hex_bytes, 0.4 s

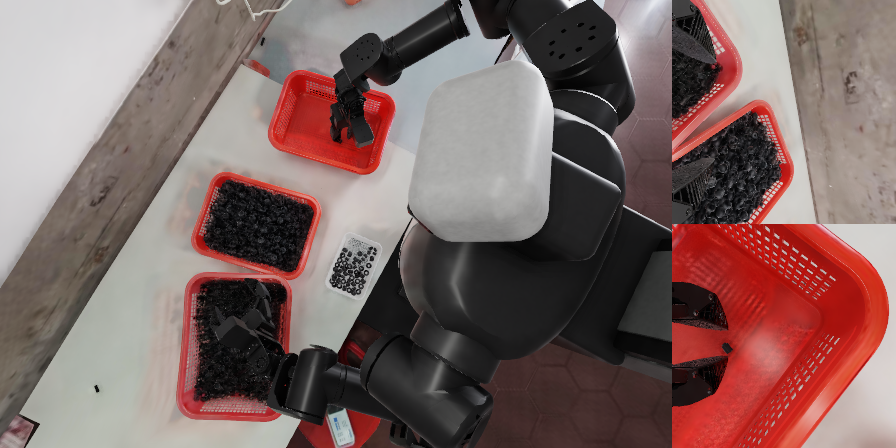R 19 1079 401, -5 99 -14, -94 -9 -34, 26. L -268 903 -58, -57 58 59, 72 1 69, 92. Camera 1123, 0 99 12, 100 0 0

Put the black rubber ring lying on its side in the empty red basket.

A808B142A89D8AD5EFB3C800800800800800800000
